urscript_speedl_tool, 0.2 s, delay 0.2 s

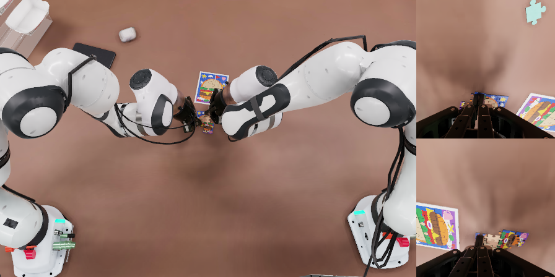R 2 1284 566, -43 90 8, 2 10 -99, 0. L -34 1285 531, 41 91 2, -6 1 100, 0. Camera 1302, 0 94 34, 100 0 0

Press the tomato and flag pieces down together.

speedl(in_tool([0.003, 0.002, -0.001, 0.00, 0.00, 0.00]), a=5) # right
rq_move(254) # right
speedl(in_tool([0.001, -0.001, 0.002, 0.00, 0.00, 0.00]), a=5) # left
rq_move(255) # left
